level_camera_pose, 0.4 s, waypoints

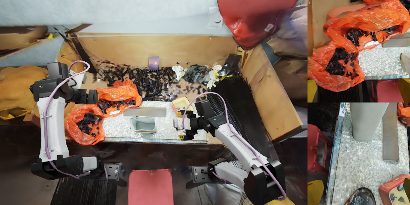R 124 789 336, -63 74 22, -7 -33 94, 93. L -327 621 406, 3 89 45, 100 -1 -5, 94. Camera 936, -1 85 52, 100 1 0
R531697334437574522493467594093 L418655351503589545600499495094

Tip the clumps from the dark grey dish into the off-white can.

R550715340435575513488473596094
